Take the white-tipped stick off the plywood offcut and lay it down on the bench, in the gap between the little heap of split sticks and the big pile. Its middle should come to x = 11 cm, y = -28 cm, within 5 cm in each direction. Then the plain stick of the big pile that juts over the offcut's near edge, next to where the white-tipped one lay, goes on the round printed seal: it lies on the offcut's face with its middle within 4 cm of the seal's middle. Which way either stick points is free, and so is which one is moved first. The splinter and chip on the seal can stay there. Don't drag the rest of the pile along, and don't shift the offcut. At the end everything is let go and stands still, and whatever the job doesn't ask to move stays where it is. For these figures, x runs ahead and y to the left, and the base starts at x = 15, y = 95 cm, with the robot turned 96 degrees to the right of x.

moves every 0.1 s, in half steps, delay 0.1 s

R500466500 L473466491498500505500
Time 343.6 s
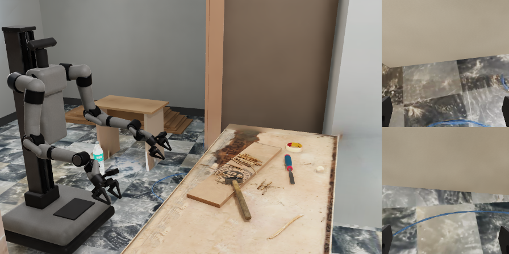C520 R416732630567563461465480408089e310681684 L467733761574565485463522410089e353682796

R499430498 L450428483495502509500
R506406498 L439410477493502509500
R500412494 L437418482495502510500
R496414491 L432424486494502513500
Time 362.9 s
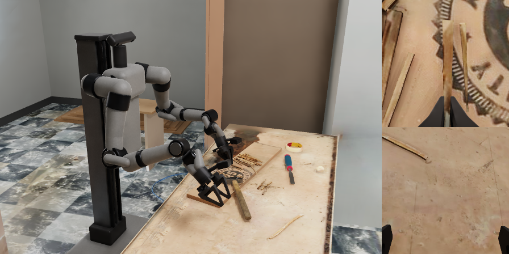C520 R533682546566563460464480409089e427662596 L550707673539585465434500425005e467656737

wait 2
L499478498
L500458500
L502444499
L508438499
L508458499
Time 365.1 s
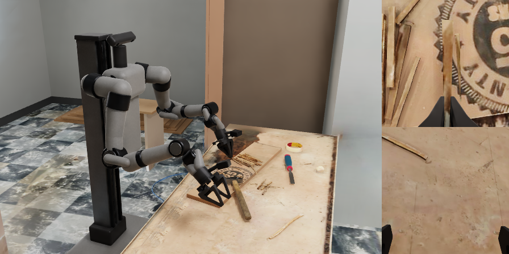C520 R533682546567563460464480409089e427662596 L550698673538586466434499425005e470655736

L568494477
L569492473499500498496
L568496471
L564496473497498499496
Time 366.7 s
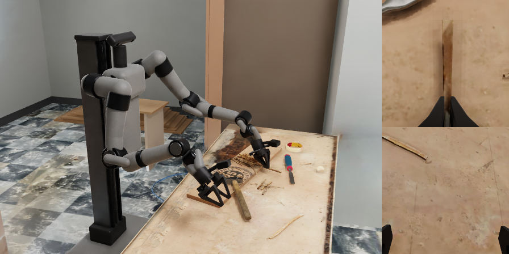C520 R533682546567563460464480409089e427662596 L592706660540586468438499421005e499638707

L502512495
L497518499
L496520500
L496520500
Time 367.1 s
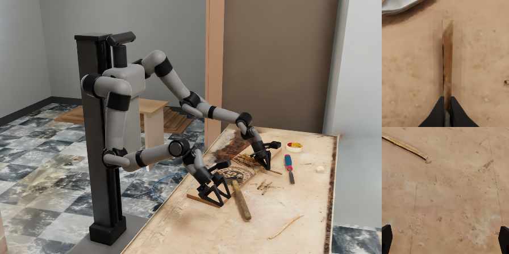C520 R533682546567563460464480409089e427662596 L592707659541585467438500422005e499637705

L496522501
L496516501
L498508501
hold
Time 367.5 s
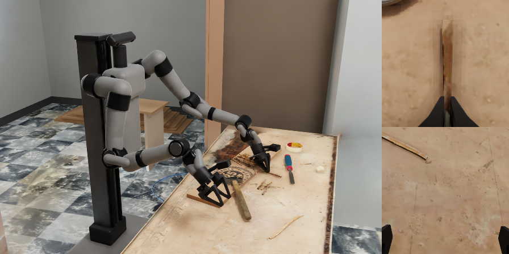C520 R533682546567563460464480409089e427662596 L592710659540585467437500422005e499637705

hold
hold
hold
hold
L499500503501502502514
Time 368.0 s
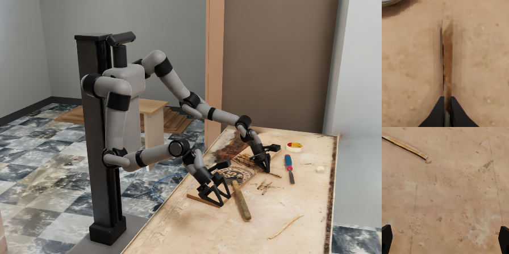C520 R533682546567563460464480409089e427662596 L592710659540585467437500422005e499637704

L500498500500500500514
L500498500500500500511
hold
hold
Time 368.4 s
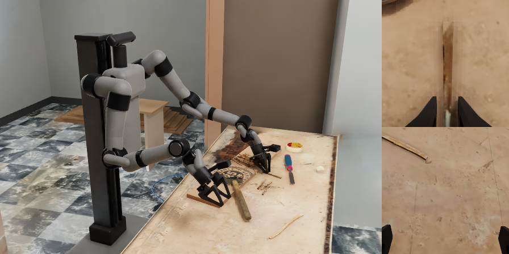C520 R533682546567563460464480409089e427662596 L592711659539586467437499423017e500637705

hold
L500456500
L498416501
L479406517501510497500
L449428535504520499500
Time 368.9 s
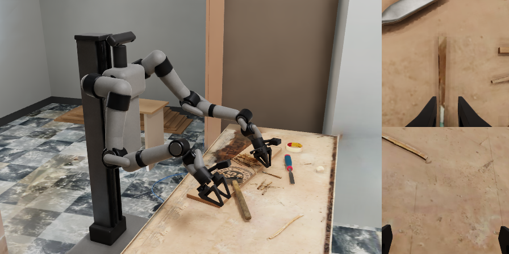C520 R533682546567563460464480409089e427662596 L592695657540584464434499425017e498637712

L427478550505522502500
L417516552506520509500
L421526544504518509500
L424512536502518506500
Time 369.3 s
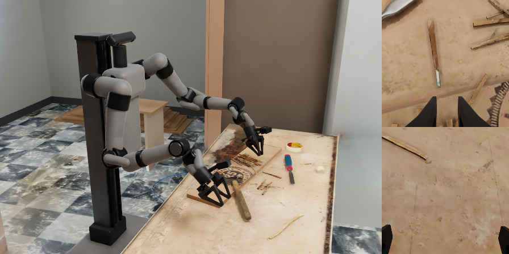C520 R533682546567563460464480409089e427662596 L579691665535585460424500435017e493637728

L426502536501518504500
L432504535501518504500
L445524535501516504500
L455536526501514504500
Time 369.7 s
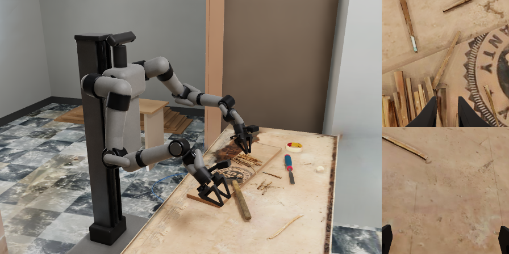C520 R533682546567563460464480409089e427662596 L567691671530585456417501445017e487635740

L459542521501510504500
L466532513501508502500
L479530506501506502500
L490528506
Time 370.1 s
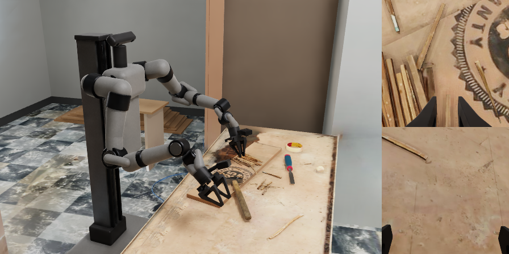C520 R533682546567563460464480409089e427662596 L562697673527585454414500449017e484635744

L493526503
L493524503
L490524497
L491524499
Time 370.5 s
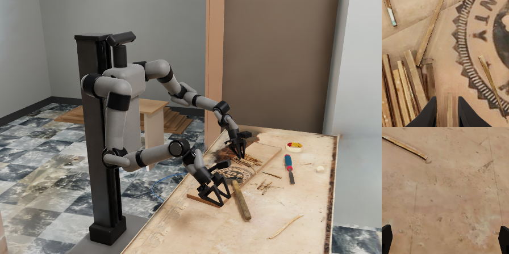C520 R533682546567563460464480409089e427662596 L562700674527585455414501450017e484636744

L491524499
L491522499
L490516497
L490510497
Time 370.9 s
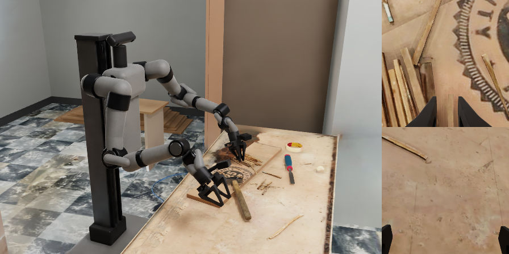C520 R533682546567563460464480409089e427662596 L562703674527585455414501449017e483637744

L491508499
L491508499
L491508499
L491508499
L494506500
L496502501
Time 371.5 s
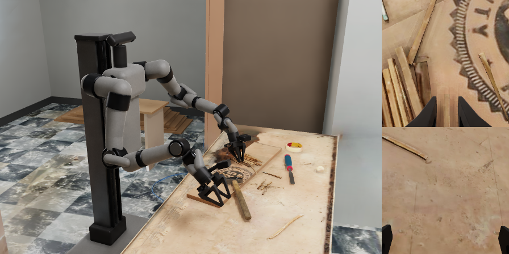C520 R533682546567563460464480409089e427662596 L561704673526585455413500450017e483637743

hold
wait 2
L500504500
L500508500
L500506500
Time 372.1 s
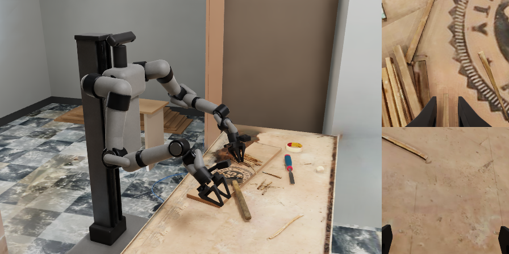C520 R533682546567563460464480409089e427662596 L561704674526585455413500450017e483637743

hold
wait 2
L499500498
L499504498
L498508501
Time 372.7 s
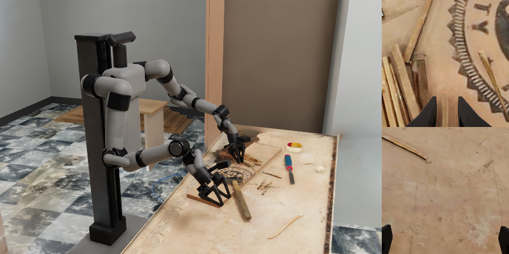C520 R533682546567563460464480409089e427662596 L561705673526585455413500450017e483638743

L498510501
L498506501
hold
hold
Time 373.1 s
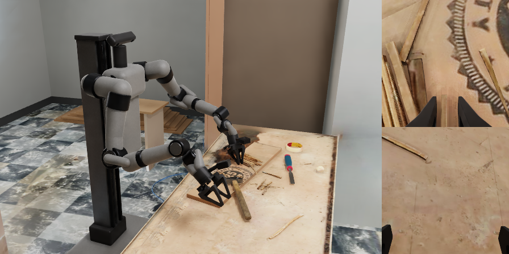C520 R533682546567563460464480409089e427662596 L561706673526585455413500450017e483638743

hold
L500498500500500500483
L500498500500500500483
hold
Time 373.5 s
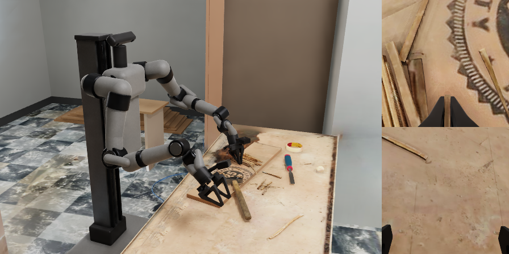C520 R533682546567563460464480409089e427662596 L561706673526585455413500450004e483638743

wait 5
L500478500
L500458500
L503444501
L507442508
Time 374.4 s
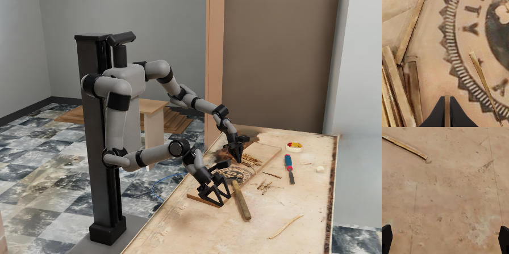C520 R533682546567563460464480409089e427662596 L559702673524585454413498451004e483637744

L507460506
L509476505
L507490506
L504492505
